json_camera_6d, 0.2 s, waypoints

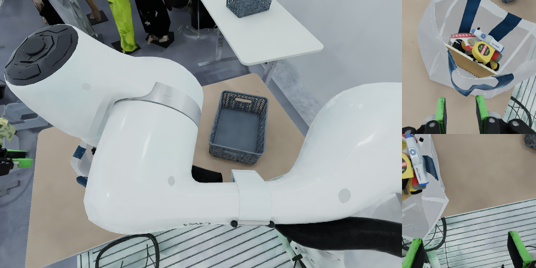R -136 61 473, -1 35 94, 98 -20 8, 83. L -452 62 473, 48 10 87, 77 44 -47, 33. Camera 774, -1 -51 -86
{"right": {"position": [-0.136, 0.061, 0.473], "rotation": [-0.212, -0.917, 0.339, 0.977, -0.196, 0.082], "gripper": 0.083}, "left": {"position": [-0.452, 0.062, 0.473], "rotation": [0.430, -0.893, -0.132, 0.766, 0.439, -0.470], "gripper": 0.033}}

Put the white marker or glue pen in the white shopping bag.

{"right": {"position": [-0.128, 0.060, 0.471], "rotation": [-0.213, -0.915, 0.343, 0.977, -0.195, 0.086], "gripper": 0.083}, "left": {"position": [-0.452, 0.062, 0.473], "rotation": [0.430, -0.893, -0.132, 0.766, 0.439, -0.470], "gripper": 0.033}}
